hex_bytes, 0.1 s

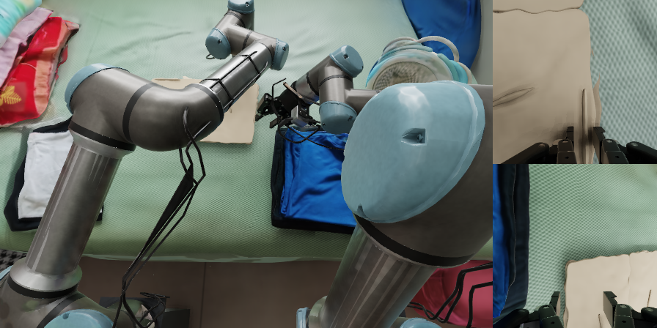R 49 702 501, -57 82 7, -82 -57 8, 52. L -19 792 746, 1 100 0, 17 0 99, 25. Camera 814, -1 89 45, 100 1 0

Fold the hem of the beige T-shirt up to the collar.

8008008008008008006697FF7FF80B800800800B87
